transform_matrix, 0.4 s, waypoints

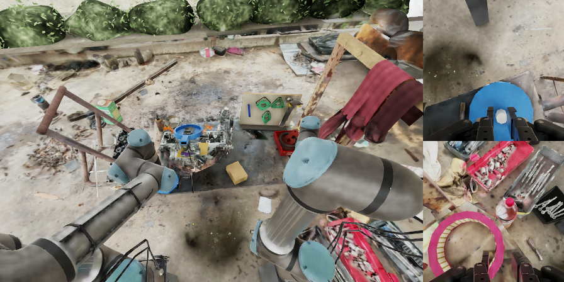R 419 -488 73, -16 -19 -97, -78 63 0, 33. L 406 263 119, 0 0 -100, 34 94 0, 21. Camera -43 26 924, 63 -4 -77, -8 -100 -2
right matrix: -0.610 -0.775 -0.163 0.419 -0.751 0.631 -0.194 -0.488 0.253 0.004 -0.967 0.073; gripper: 0.033
left matrix: -0.940 0.340 0.000 0.406 0.340 0.940 -0.001 0.263 -0.001 -0.001 -1.000 0.119; gripper: 0.021

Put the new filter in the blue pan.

right matrix: -0.623 -0.764 -0.168 0.414 -0.737 0.645 -0.200 -0.491 0.262 -0.001 -0.965 0.071; gripper: 0.032
left matrix: -0.941 0.339 -0.001 0.406 0.339 0.941 -0.002 0.263 0.000 -0.002 -1.000 0.119; gripper: 0.020
